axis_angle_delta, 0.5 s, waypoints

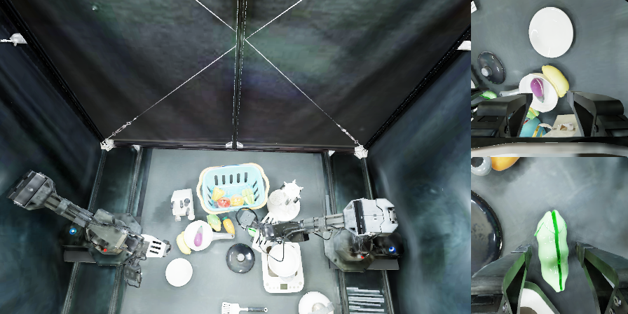R 34 -103 18, 16 25 -95, 88 -47 2, 49. L -48 239 143, 0 -40 -92, 24 89 -38, 44. Camera -217 14 1241, 44 -1 -90, 2 -100 3

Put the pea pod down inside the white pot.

right position: 0.0 0.0 0.0; gripper: 0.0
left position: 0.0 0.0 0.0; rotation: -0.64 -0.65 -0.42 0.1; gripper: 4.5
